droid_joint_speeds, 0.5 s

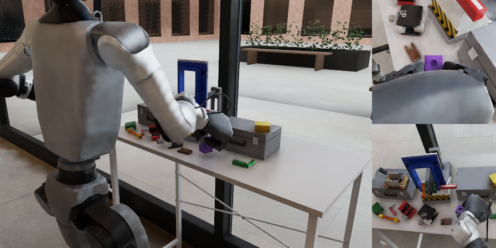R joints -24 -26 34 -3 5 61 -29, 329 -100 49, 27 63 -73, 93 -37 2, 29, tips -25 68 129, -26 106 126, -56 47 56. L joints 23 48 -9 -12 43 58 38, 190 400 120, 37 55 -75, 79 24 56, 27, tips 11 60 125, 9 92 130, 44 34 51. Camera -389 -638 381, 72 62 -30, 65 -76 0

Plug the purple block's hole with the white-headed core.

[-0.02, -0.65, 0.29, 0.18, -0.05, -1.14, 0.66, 1.00, 0.000, 0.000, 0.000, 0.000, 0.000, 0.000, 0.000, 0.000, 0.000, -0.18, 0.30, -0.57, 0.21, 0.49, -0.50, 0.21, 0.66, 0.000, 0.000, 0.000, 0.000, 0.002, 0.000, 0.000, 0.000, 0.000]
